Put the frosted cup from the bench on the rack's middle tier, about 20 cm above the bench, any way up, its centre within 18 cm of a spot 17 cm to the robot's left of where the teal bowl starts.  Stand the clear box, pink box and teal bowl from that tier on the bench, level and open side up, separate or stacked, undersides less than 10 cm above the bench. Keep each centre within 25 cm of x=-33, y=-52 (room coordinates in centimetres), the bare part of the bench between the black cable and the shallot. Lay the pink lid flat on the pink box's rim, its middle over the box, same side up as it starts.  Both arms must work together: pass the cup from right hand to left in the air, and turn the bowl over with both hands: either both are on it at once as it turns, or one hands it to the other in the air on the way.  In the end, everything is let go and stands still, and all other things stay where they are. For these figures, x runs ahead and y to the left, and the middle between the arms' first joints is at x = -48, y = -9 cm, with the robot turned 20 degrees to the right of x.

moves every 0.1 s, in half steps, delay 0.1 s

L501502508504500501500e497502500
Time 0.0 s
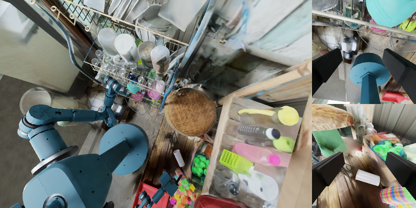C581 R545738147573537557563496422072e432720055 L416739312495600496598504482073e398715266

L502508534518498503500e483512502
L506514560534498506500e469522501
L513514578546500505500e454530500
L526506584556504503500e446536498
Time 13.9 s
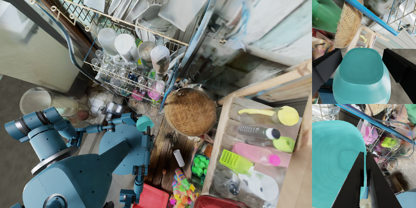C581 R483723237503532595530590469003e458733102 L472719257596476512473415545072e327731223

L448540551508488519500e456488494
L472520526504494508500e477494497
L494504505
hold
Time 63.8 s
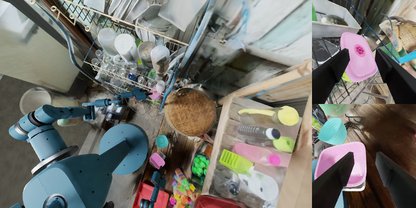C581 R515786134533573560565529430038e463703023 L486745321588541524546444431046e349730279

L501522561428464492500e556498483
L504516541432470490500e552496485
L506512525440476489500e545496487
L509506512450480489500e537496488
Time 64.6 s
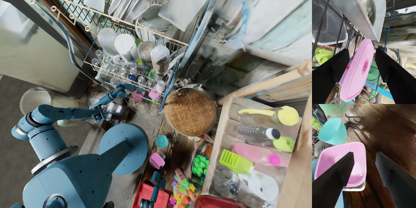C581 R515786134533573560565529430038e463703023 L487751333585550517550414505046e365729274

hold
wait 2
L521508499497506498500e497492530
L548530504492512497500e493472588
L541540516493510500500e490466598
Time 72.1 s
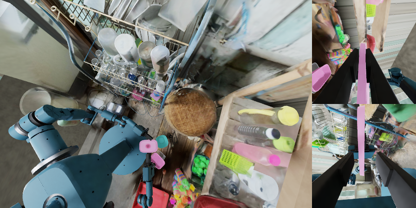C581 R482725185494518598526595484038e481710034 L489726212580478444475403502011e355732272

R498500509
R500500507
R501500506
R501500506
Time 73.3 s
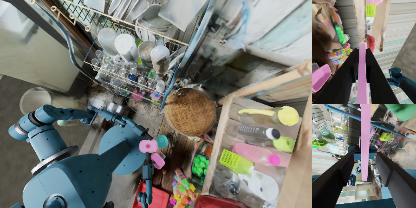C581 R482725188494518598526595484038e483712038 L489726212580478444475403502011e355732272

R501500506
R501500506
hold
hold
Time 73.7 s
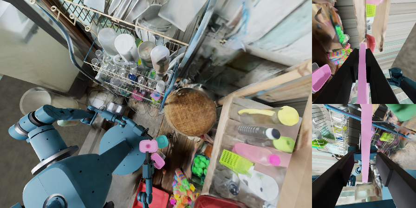C581 R482725189494518598527595485038e483713038 L489726212580478444475403502011e355732272

hold
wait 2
R500500500501500498462
R499500502500500500462
R500500500500500500474
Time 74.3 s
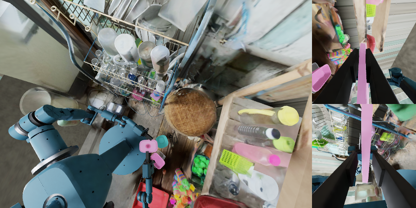C581 R482726189494518598526595484018e483713039 L489726212580478444475403502011e355732272

R502498501501500498489
R500500500500500500489
R500500500500500500489
hold
L500500500500500500526
L500498500500500500526
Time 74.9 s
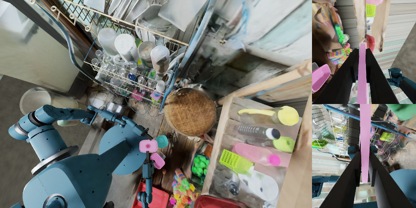C581 R482725189494517598526595485011e483713039 L489726212580478444475403503015e355732272

L500500500500500500518
hold
hold
hold
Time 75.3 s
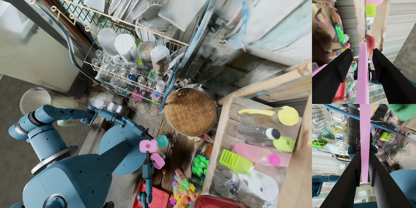C581 R482725189494517598526595485011e483713039 L489726212580478444476403503036e354732272

L489504511e488500506
L469512534504496498500e462500513
L464514540507494498500e456500514
L480510520e477500507
L495502504
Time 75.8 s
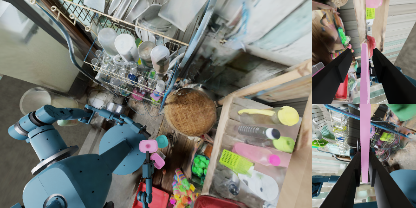C581 R482725189494517598526595485011e483713039 L484728218581479445475403499036e349732274

hold
hold
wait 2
R500504500e494502501
R497514500504500505490e480506500
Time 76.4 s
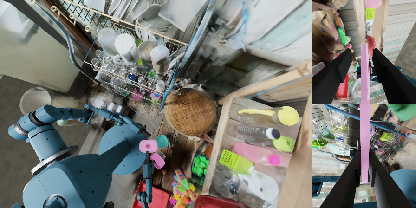C581 R482726189494517598526595485011e482713039 L484728218581479445474403499036e349732275

R496526502507502510490e462510501
R498538499510506513490e442512503
R505546491512512517490e425512503
R515556481515518519490e409510503
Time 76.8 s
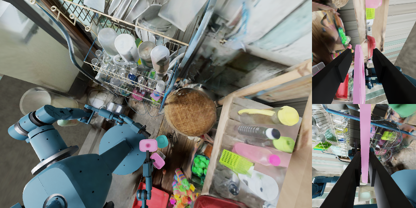C581 R482732189495511599519598490011e473715039 L484728218581479445474403499036e349732275

R523568467515524519490e397506506
R530576448515534519490e390500506
R535584426512542517490e387492506
R533592404508548516490e387484509
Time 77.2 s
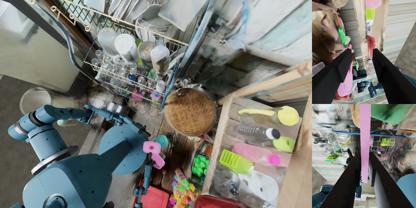C581 R487745180516499599505600501011e452716040 L484728218581479445474403499036e349732275

R528594385503550512490e390478511
R518592372497550510490e400474511
R506584371492548507490e413472511
R494568380491542505490e429472511
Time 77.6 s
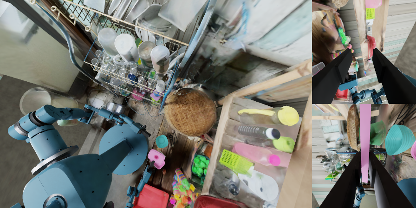C581 R493764156550499586498600502011e431712042 L484728218581479445474403499036e349732275

R488550405492532504490e445478508
R490530444493518502490e468486506
R496512479496506502490e489494501
R501502496
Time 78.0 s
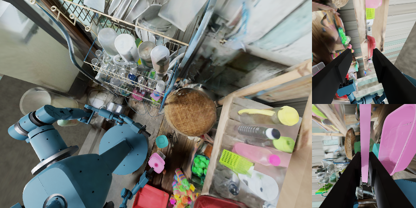C581 R491774139566506575495600497011e421708044 L484728218581479445474403499036e349732275

R500500500
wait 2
R499510502e504508508
R494534505502504497490e516526525
R492558507504506495490e529544545
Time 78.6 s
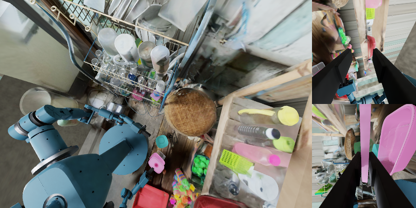C581 R492775138567505574496600497011e421709045 L484728218581479445474403499036e349732275

R495566509504504495490e536550555
R501554508502504494490e535544552
R504534505499504494490e526528535
R502512504e511512516
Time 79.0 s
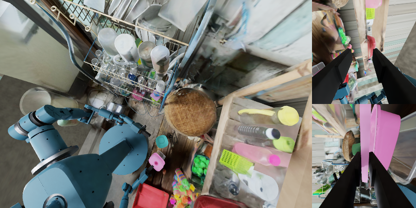C581 R491787139570501572500600499011e427717054 L484728218581479445474403499036e349732275

hold
hold
hold
hold
R500500500500500500517
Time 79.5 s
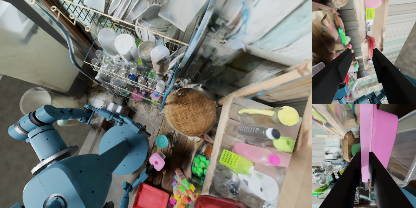C581 R491788140570501571500600499011e429719056 L484728218581479445474403499036e349732275

R500500500500500500517
R500500500500500500511
hold
hold
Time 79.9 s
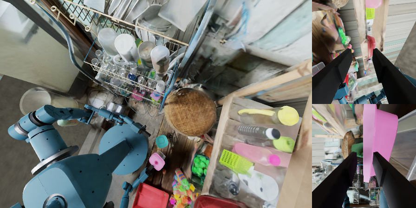C581 R491788140570501571500600499027e428718055 L484728218581479445474403499036e349732275

hold
R480500487499498502500e493492490
R441502459496496502500e479476471
R433502453495494504500e476472469
R464502475e486484482
R492500494
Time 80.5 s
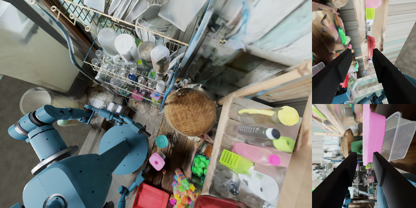C581 R481788133568504573499600496027e425715052 L484728218581479445474403499036e349732275

hold
hold
hold
hold
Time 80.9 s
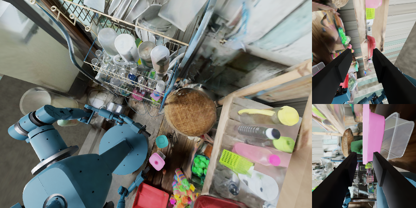C581 R481788133568504573498600496027e425714051 L484728218581479445474403499036e349732275

hold
hold
hold
hold
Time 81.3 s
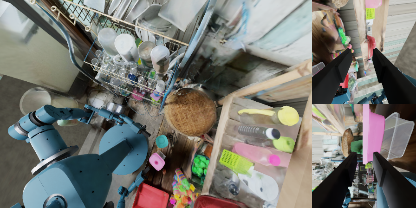C581 R481788133568504573498600496027e425714051 L484728218581479445474403499036e349732275

hold
hold
hold
hold
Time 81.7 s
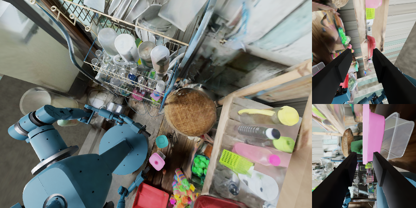C581 R481788133568504573498600496027e425714051 L484728218581479445474403499036e349732275

done
